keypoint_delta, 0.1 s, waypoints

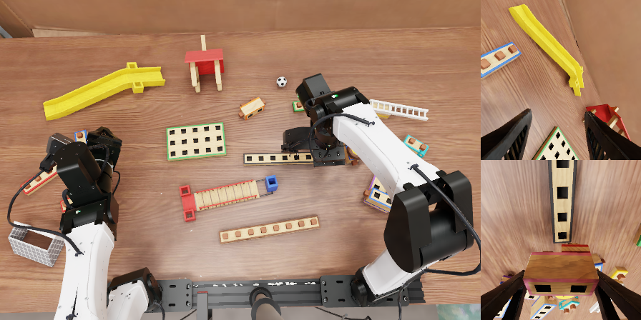R 206 771 305, 21 97 10, -3 -10 99, 63. L -320 704 300, -25 51 82, 45 -69 56, 54. Camera 872, -1 94 34, 100 1 0

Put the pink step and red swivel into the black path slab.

R499504500505494537506504457 L501500501498499499499499499
